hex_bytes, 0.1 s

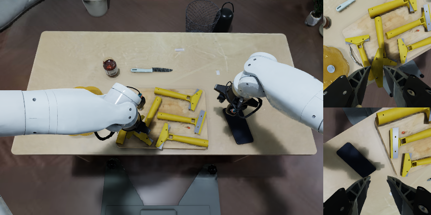R 260 734 320, -1 100 10, -91 -5 42, 39. L -86 732 232, 5 99 15, 85 4 -52, 29. Camera 851, 2 93 38, 100 -2 0

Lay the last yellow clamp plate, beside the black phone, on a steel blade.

7FC7DB7FA80080080082C85B8818068097F87DEAD9
